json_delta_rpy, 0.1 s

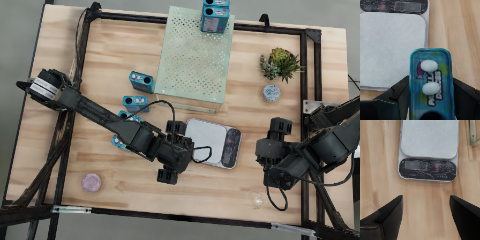R -142 -219 192, 8 39 -92, 99 -10 4, 46. L -164 10 119, -3 -50 -87, -100 9 -2, 35. Camera -238 21 1010, 21 1 -98, 8 -100 1

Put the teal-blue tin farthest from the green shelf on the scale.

{"right": {"grip": 0.55}, "left": {"position": {"x": 2.0, "y": -5.2, "z": 0.5}, "grip": 0.30}}
